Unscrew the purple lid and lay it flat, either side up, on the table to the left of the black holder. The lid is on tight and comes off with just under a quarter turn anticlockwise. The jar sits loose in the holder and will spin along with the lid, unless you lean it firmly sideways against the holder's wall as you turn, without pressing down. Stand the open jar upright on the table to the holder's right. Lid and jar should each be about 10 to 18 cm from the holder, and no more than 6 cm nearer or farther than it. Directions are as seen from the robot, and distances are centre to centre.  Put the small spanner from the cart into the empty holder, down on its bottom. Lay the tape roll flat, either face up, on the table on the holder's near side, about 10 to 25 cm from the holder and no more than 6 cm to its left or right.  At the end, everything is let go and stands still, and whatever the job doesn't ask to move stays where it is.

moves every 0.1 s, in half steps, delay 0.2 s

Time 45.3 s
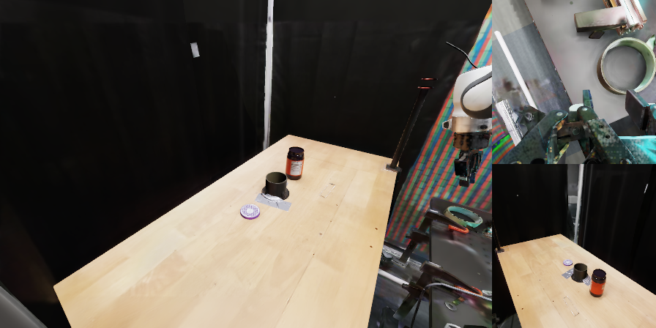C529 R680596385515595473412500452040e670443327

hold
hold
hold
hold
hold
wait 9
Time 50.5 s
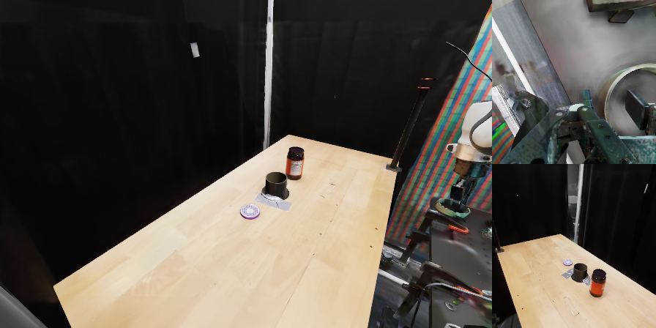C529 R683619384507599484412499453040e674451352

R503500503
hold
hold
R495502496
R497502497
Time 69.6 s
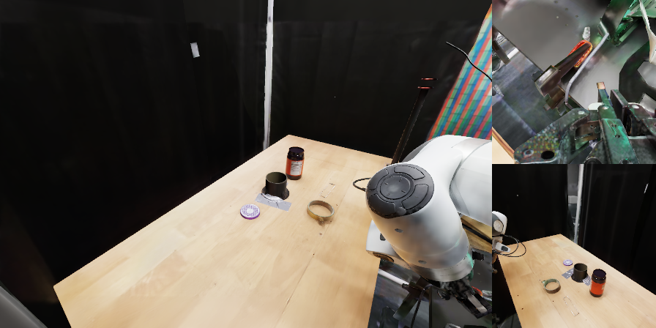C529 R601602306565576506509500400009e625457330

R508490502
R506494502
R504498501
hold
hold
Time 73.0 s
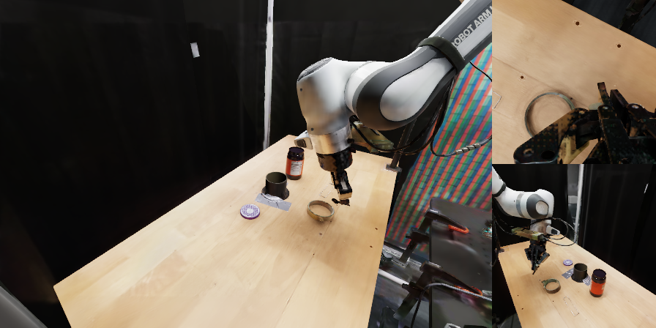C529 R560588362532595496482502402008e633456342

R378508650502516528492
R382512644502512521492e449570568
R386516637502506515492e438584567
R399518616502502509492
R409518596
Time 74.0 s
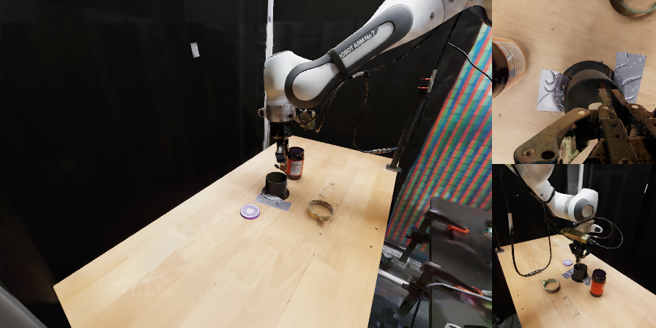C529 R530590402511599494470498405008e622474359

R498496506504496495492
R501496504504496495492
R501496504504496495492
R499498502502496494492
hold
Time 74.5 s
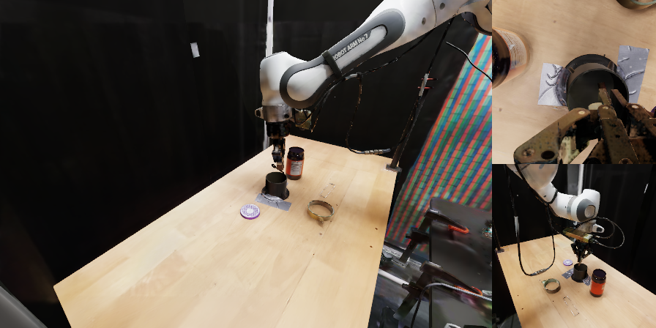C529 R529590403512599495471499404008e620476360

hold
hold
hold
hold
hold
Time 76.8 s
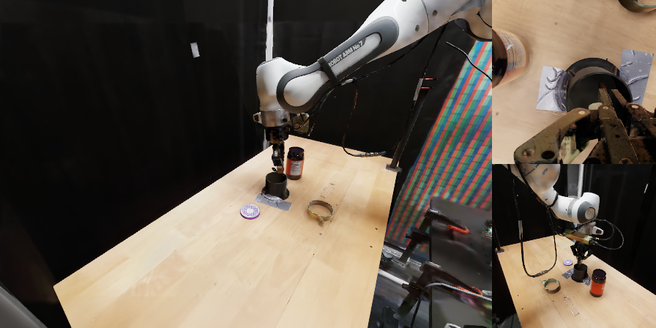C529 R529597403515599494472499404008e618480361

R494544507
R494534507505502504492
R494532507505502504492
R494532507505502504492
R494532505505502504492
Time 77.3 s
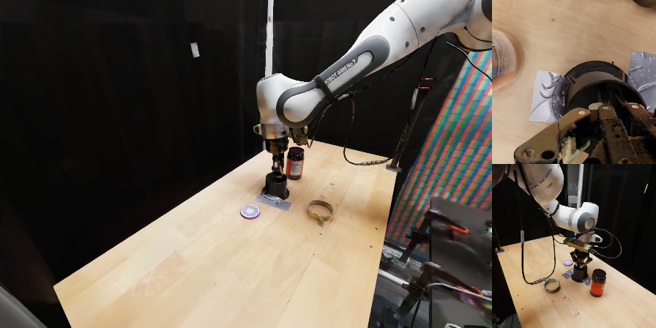C529 R530604403515599494473498404008e616484363

R494532505505502504492
R494532505
R494528505
R494522505
R494518505
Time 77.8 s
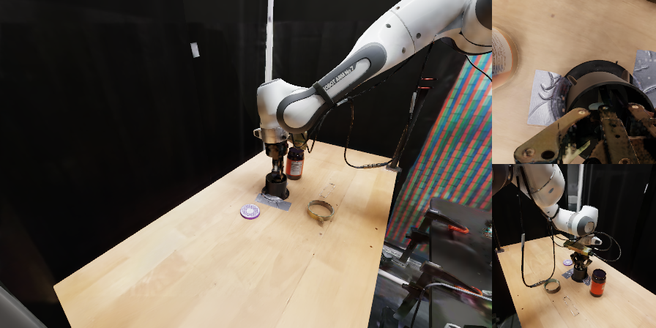C529 R529608403514599494473498404008e616485363

R494514505504504501492
R494512505504504501492
R494510505504504501492
R494510505504504501492
R494510505503504503492
R494508505
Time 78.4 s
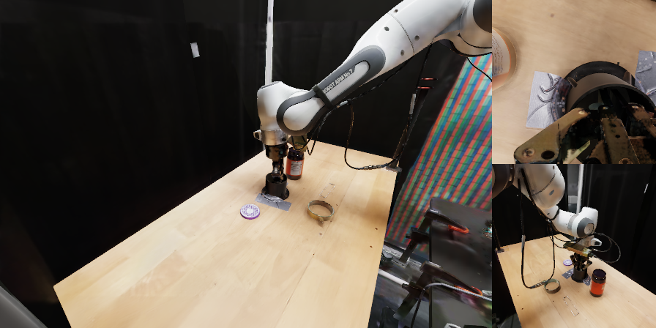C529 R529609403514599495473499404008e615486363

R497506503
hold
hold
hold
hold
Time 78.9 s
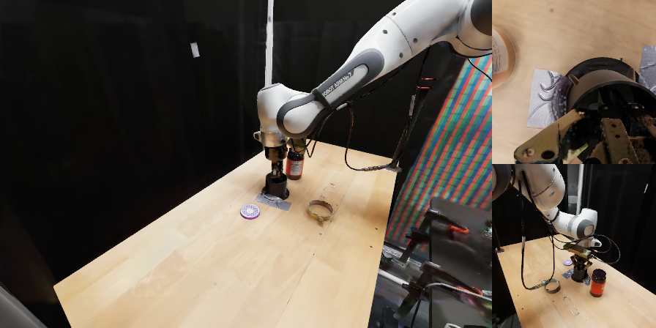C529 R529611404513599495471499404008e615486363

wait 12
R501498498500500500514
R501496498500500500507
R501496498500500500507
R501500496
R503476497
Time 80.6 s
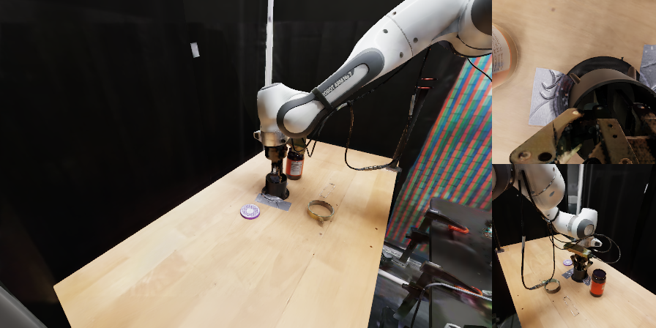C529 R529610404513599496471500404015e615486363

R503452497
R503402497500500500540
R506360493499500498540
R509344490497500497540
R512346489494500498540
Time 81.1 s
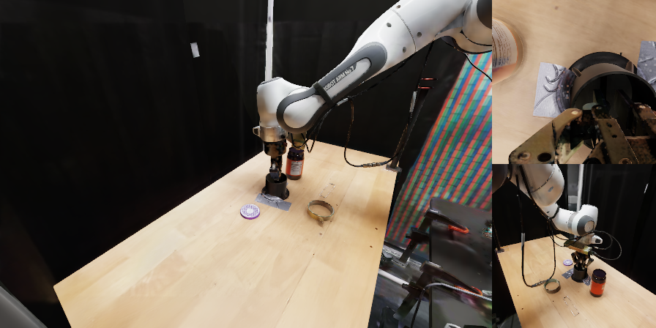C529 R527602405513599498472502404027e617482362

R512380489494500498540
R512416489492500500540
R510458488492498500535
R508484488490498499526
R507498490490498499518
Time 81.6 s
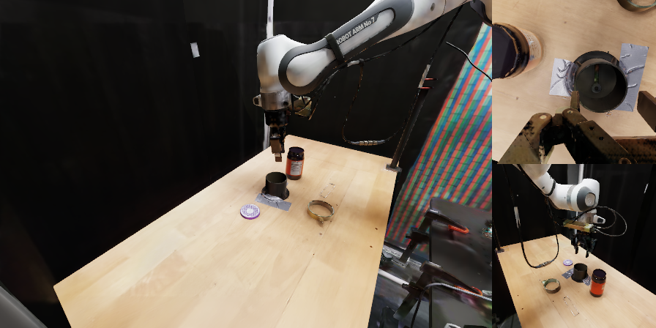C529 R528579405513599500471504404070e621473357

R505500489490498499509
R505500489492498500500
R503500488491498502500
R502500492492498500500
R502500494
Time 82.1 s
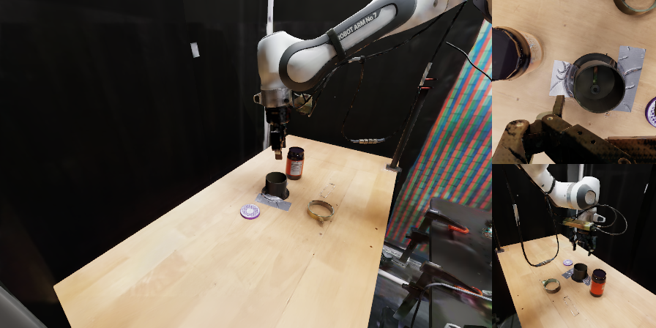C529 R528579404514599498471502404088e621473357

hold
hold
R496500501
R495500503
R495500503
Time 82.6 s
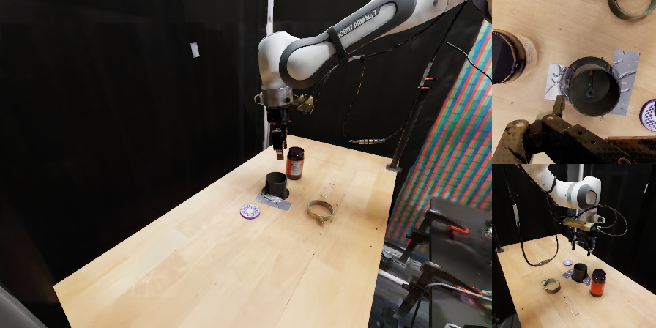C529 R529579403514599496472500404088e622473358

R497500503
R497502503
hold
hold
hold
hold
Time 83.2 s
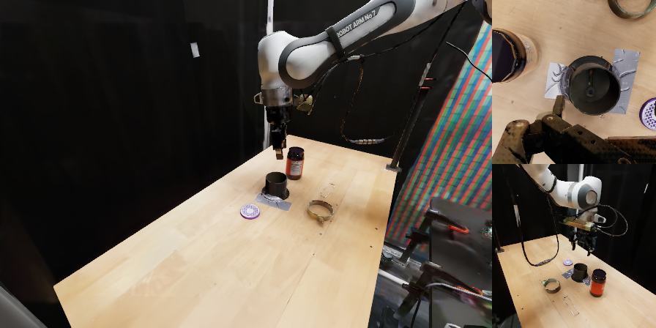C529 R529579404514599495472500404088e622473358

hold
hold
hold
hold
hold
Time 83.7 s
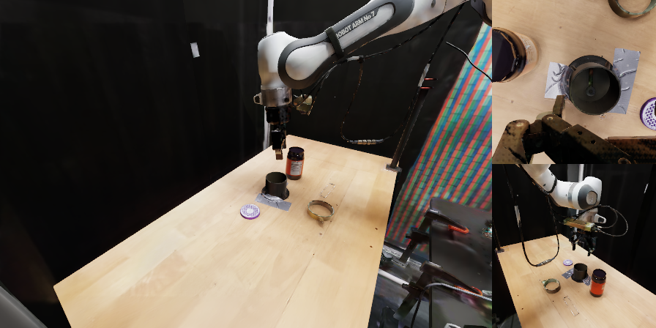C529 R529579404514599495471499404088e621473358

hold
hold
hold
hold
hold
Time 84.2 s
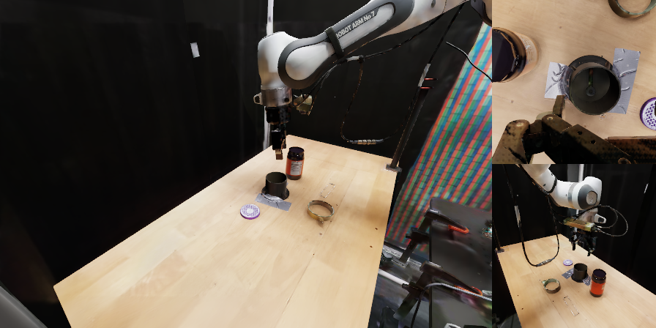C529 R529579404514599495472499404088e621473358

hold
hold
hold
hold
hold
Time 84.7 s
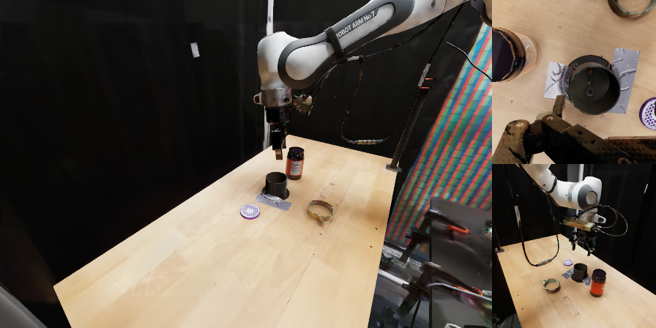C529 R529579404514599495472499404087e621473358

done
